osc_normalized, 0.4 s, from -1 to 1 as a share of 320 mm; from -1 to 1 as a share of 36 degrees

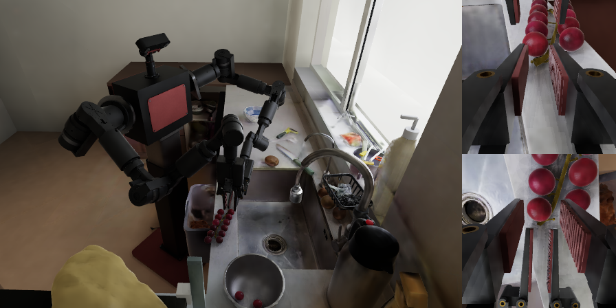R 492 -189 52, 0 -1 -100, -93 -37 1, 32. L 477 -152 19, 32 -89 -34, -94 -34 1, 18. Camera 929 -826 824, -46 68 -57, 83 56 0

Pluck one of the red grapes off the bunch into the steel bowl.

[0.000, 0.000, 0.000, 0.000, 0.000, 0.000, 0.21, 0.004, -0.010, -0.015, 0.000, -0.004, -0.002, 0.55]
